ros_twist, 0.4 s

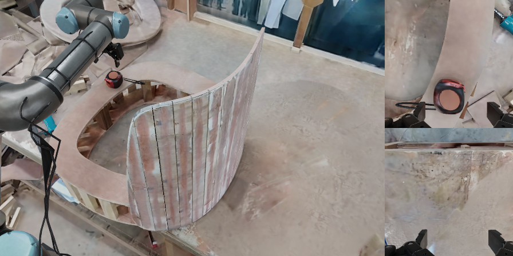R 373 -505 411, 47 2 -88, 1 100 3, 87. L 699 696 258, 0 0 -100, -22 97 0, 88. Camera -33 -110 1095, 56 32 -77, 50 -87 0

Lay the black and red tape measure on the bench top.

right_twist: {linear: {x: 0.000, y: 0.000, z: 0.000}, angular: {x: 0.00, y: 0.00, z: 0.00}}
right_gripper: {position: 0.088}
left_twist: {linear: {x: -0.001, y: 0.003, z: 0.000}, angular: {x: 0.00, y: 0.00, z: 0.01}}
left_gripper: {position: 0.088}
